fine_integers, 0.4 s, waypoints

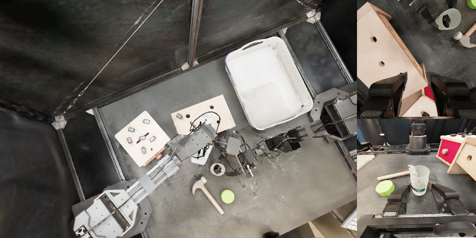R -6 69 38, -2 97 -25, 100 2 0, 46. L 117 110 173, -2 -5 -100, -81 59 -2, 30. Camera 77 207 1058, 15 -7 -99, -40 -92 0
-649,6877,3759,-13769,-14014,-10652,4610,11702,10950,17345,14070,-27693,545,3035

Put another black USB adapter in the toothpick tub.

-616,6669,3479,-13932,-14093,-10587,72,22187,13273,17038,8940,-30131,14,3054
